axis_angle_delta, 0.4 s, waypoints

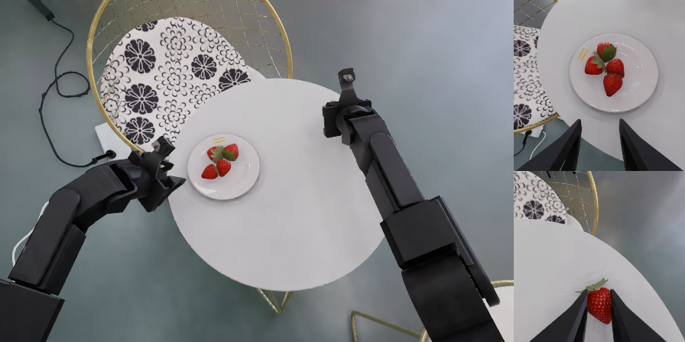R 691 -196 48, 74 12 -66, 17 -99 0, 22. L 531 153 76, 43 -57 -70, -81 -59 -1, 39. Camera 192 30 851, 40 -5 -91, -6 -100 3

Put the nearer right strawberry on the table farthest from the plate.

right position: -0.2 1.0 -2.9; rotation: 0.00 0.93 0.37 1.6; gripper: 2.2
left position: 1.5 -4.5 -1.5; rotation: -0.42 0.03 -0.91 2.9; gripper: 3.9
